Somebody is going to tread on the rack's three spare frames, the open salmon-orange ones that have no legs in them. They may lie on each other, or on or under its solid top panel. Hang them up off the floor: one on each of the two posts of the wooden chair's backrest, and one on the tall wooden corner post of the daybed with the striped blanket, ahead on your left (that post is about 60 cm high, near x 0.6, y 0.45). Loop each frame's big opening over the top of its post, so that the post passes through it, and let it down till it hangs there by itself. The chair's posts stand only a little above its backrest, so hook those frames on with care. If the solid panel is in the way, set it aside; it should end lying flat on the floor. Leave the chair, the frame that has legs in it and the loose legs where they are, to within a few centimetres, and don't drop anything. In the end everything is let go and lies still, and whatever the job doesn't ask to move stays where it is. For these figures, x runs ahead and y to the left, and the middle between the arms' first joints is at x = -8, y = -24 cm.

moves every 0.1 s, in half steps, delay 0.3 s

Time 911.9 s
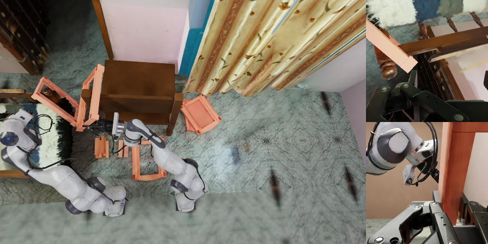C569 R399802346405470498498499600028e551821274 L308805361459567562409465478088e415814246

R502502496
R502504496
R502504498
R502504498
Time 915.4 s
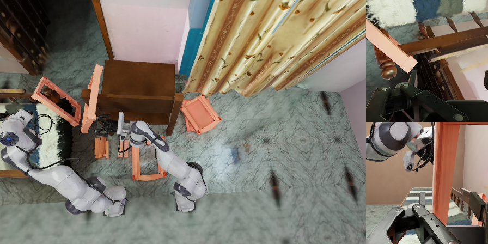C569 R409808347402480499499499600068e557817267 L308805361459567562409465478088e415814246

R682572489488510483500
R676580486488510481500
R670580485486512478500
R667580483488512479500
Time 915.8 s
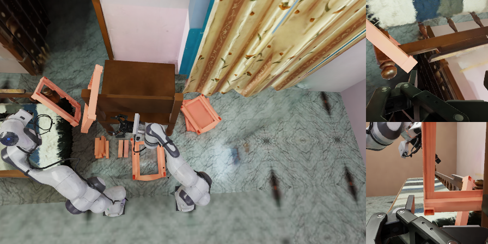C569 R433818350401488504504504600089e567814253 L308805361459567562409465478088e415814246

R663580483488512481500
R661578480488510481500
R659578480488510483500
R657578480488510483500
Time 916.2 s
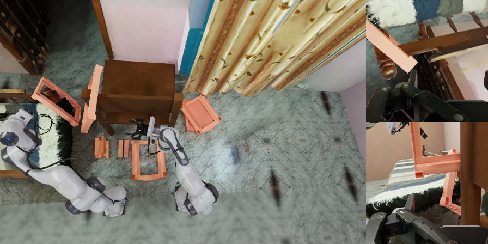C569 R457832351401502513513510599089e575814238 L308805361459567562409465478088e415814246

R653578480488510483500
R651578479488512483500
R647578479488512483500
R645578479488512483500
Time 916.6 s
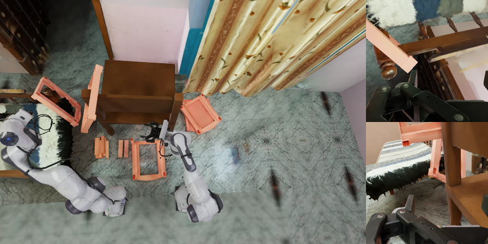C569 R481847351403516520522514597089e579817227 L308805361459567562409465478088e415814246

R641578480490512483500
R638578484489512485500
R636578488490512483500
R633582496488512483500
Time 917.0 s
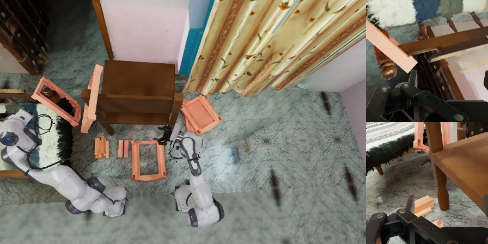C569 R505863351408530526532518593089e581819218 L308805360459567562409464478088e415814246

R630582505488514483500
R625586519488514483500
R620590530488514481500
R615598552488514479500
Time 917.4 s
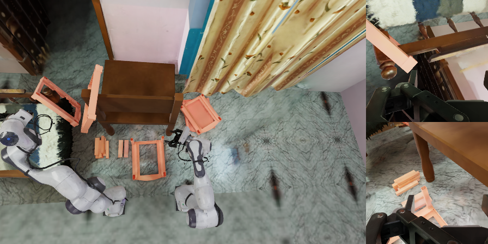C569 R527879351415543531543520588089e579821215 L308805360459567562409464478088e415814246

R611606572488514479500
R605612591488514477500
R602614607490512477500
R596614620490510477500
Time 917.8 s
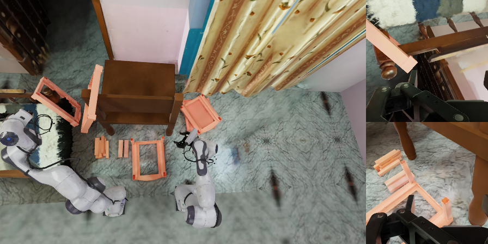C569 R546893354425555536554520582089e577820218 L308805360459567562409464478088e415814246

R593616630490510477500
R591618636490510477500
R590620640490510477500
R588620642490510477500
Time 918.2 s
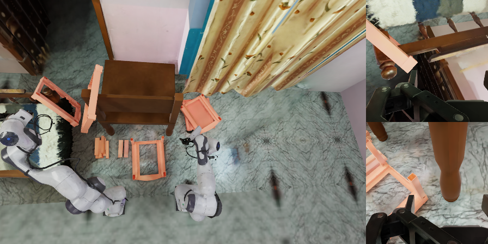C569 R562909365436566540565517574089e577815234 L308805360459567562409464478088e415814246

R586622644491510475500
R582622643491510475500
R580624643491512475500
R572622640490512477500
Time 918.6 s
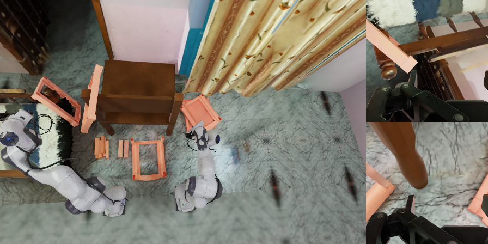C569 R575926381449576541573513567089e579814259 L308805360459567562409464478088e415814246

R566620636490512477500
R556606622492510481500
R547594609494508483500
R533572588495506487500
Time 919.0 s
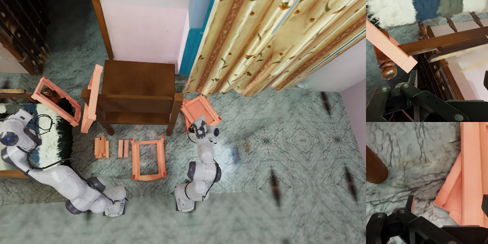C569 R589942397463583540580506560089e581820281 L308805360459567562409464478088e415814246

R525554569497504490500
R513534548499502494500
R505520533
R500512522
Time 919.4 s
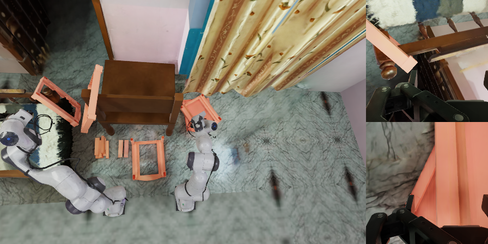C569 R596955410472588539583502555089e582829297 L308805360459567562409464478088e415814246

R498510516
R499510514
R497512512
R497512510
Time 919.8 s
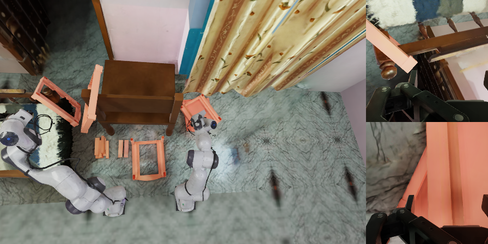C569 R597957413473588540584501554089e582831300 L308805360459567562409464478088e415814246

R499510506
R502506502
hold
R500496498
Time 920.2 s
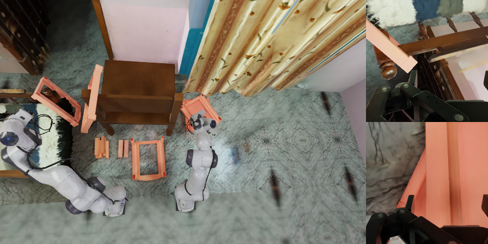C569 R597958415474588539584500555089e581832302 L308805360459567562409464478088e415814246

R498494496
R496494496
R496494496
R498494496
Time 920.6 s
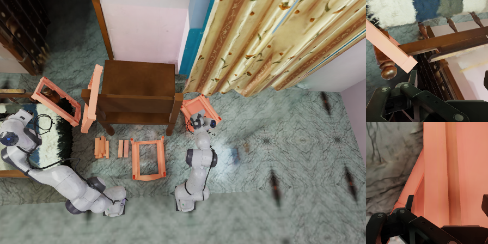C569 R598959415475588539584500555089e581833303 L308805360459567562409464478088e415814246

R498494496
R498494496
R500494496
R495512514
R489528529
R484552539
R479574546
R480586542
R482586540
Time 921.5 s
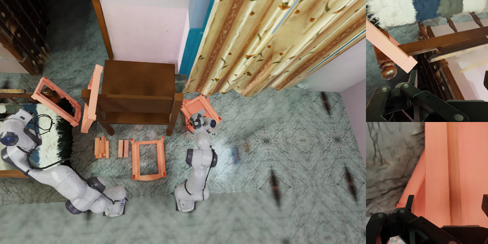C569 R597959416474588539583501555089e581834304 L308805360459567562409464478088e415814246

R489568533
R493550527506504501500
R498532522506504501500
R500520518506504501500
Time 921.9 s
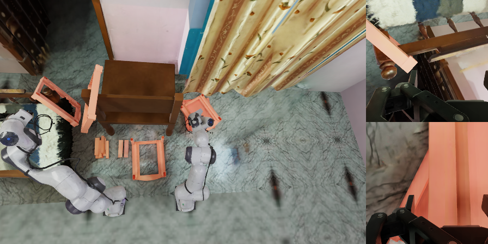C569 R593968419473589536582502557089e580839309 L308805360459567562409464478088e415814246

R502514516506502501500
R501514514506502501500
R499516514506502501500
R499516512506502501500
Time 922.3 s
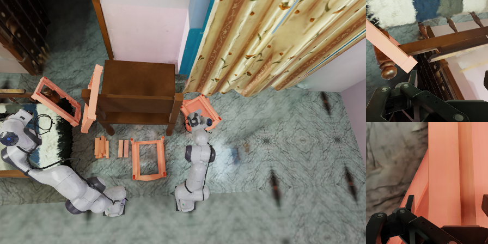C569 R593971420473589536583502556089e580842311 L308805360459567562409464478088e415814246

R501516512
R501514508
R501508506502502498460
R502502504500500500460
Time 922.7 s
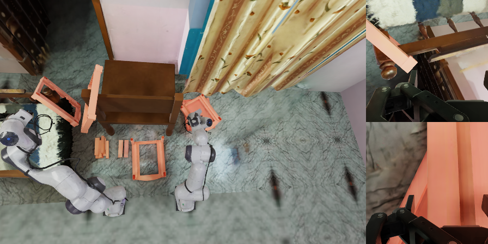C569 R592972421473588538583502556089e581842312 L308805360459567562409464478088e415814246

R500496502500500500460
R500494500500500500460
R498494498500500500460
R498494498500500500460
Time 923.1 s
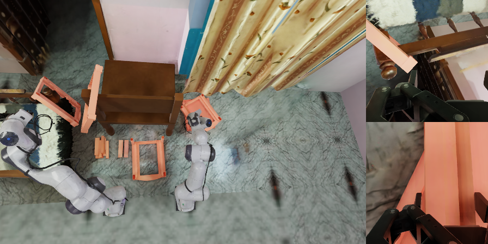C569 R593974422474588539583501555067e581844313 L308805360459567562409464478088e415814246

R498494498500500500460
R498494498
R498494498
R498494498
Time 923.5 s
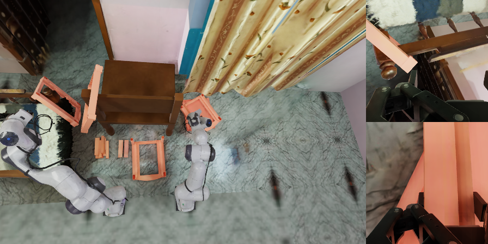C569 R593974422474588539583500555064e581844313 L308805360459567562409464478088e415814246

R498494498
R498494498
R498494498
R498494498
R498494498
R498496498
R498498496
R500500496
R501502494
R501502494
R501502494
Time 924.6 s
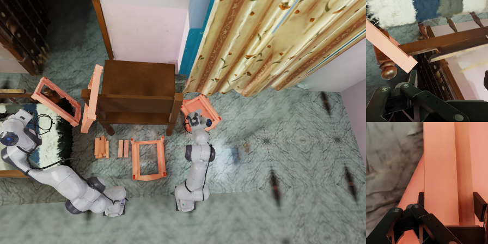C569 R592973422474588539583500555064e581844313 L308805360459567562409464478088e415814246

R501502494
hold
hold
hold
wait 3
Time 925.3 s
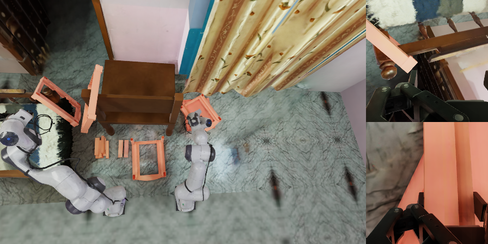C569 R593973422474588539583500555064e581843312 L308805360459567562409464478088e415814246

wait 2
R500488498
R501478494
R500450482500498502490
R499426472500498504490
R499394452501494508490
R499370436503492512490
R501350416504488517490
R502340404506484519490
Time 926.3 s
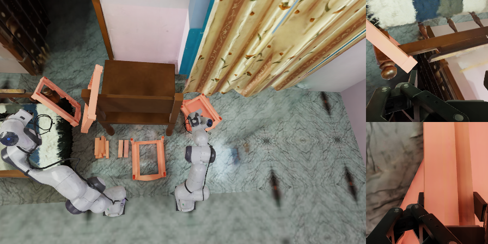C569 R593967420473588540583501555064e580839309 L308805360459567562409464478088e415814246

R504334398508480519490
R508334398510476519490
R508334404512476519490
R509336412514476520490
